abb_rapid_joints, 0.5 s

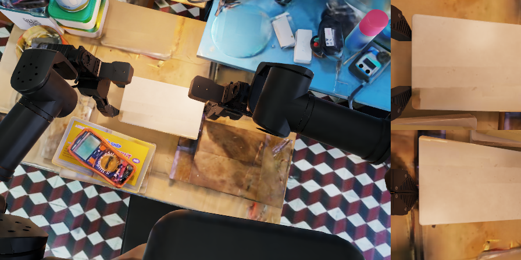R joints -55 -27 84 -102 -36 62 22, 369 34 77, 2 34 -94, 100 -6 0, 0. L joints -8 48 -21 -99 -32 19 -82, 366 303 66, -1 -18 -98, -100 2 1, 73. Camera 153 40 921, 18 3 -98, 16 -99 0
T_ROB_R: MoveAbsJ [-55.0,-27.4,83.7,-102.3,-35.6,61.6,22.4], vmax, fine, tool0;
T_ROB_R: g_MoveTo 0.0;
T_ROB_L: MoveAbsJ [-7.6,47.7,-20.9,-99.2,-31.5,19.5,-81.6], vmax, fine, tool0;
T_ROB_L: g_MoveTo 73.1;

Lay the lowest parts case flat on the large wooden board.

T_ROB_R: MoveAbsJ [-53.9,-32.8,82.7,-107.3,-34.2,59.7,24.2], vmax, fine, tool0;
T_ROB_L: MoveAbsJ [-8.1,44.5,-23.6,-103.2,-34.4,23.8,-83.1], vmax, fine, tool0;
T_ROB_L: g_MoveTo 72.5;
